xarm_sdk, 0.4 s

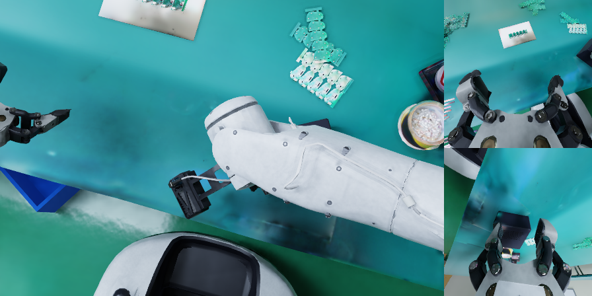R 347 0 100, 1 0 -100, 73 69 1, 70. L 359 340 213, 78 -23 -58, -28 -96 0, 120. Camera 243 5 921, 15 4 -99, 27 -96 0
right.set_servo_cartesian([347.3, -0.4, 99.9, 179.7, 0.3, 133.5])
right.set_gripper_position(495)
left.set_servo_cartesian([358.6, 340.0, 212.5, 179.8, -54.7, -16.4])
left.set_gripper_position(850)

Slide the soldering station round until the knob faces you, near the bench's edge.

right.set_servo_cartesian([346.6, -2.8, 73.4, 179.9, 0.3, 133.4])
